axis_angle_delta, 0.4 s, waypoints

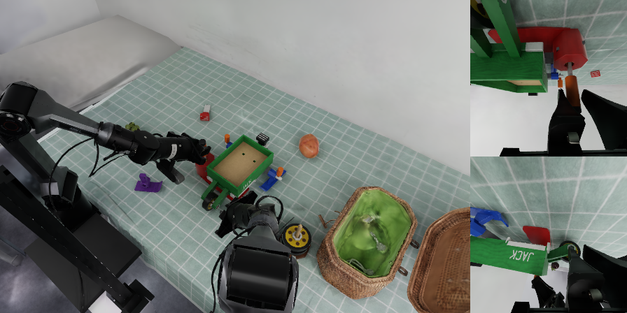R 242 -61 62, 18 61 -77, -98 6 -18, 21. L 339 111 121, 76 -9 -64, 13 99 1, 35. Camera -67 -331 826, 49 38 -79, 61 -79 -1

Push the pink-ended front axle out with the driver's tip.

right position: 0.0 0.0 0.0; rotation: -0.48 -0.23 0.85 0.1; gripper: 2.0
left position: 0.0 0.0 0.0; rotation: -0.70 -0.71 0.01 0.1; gripper: 1.1
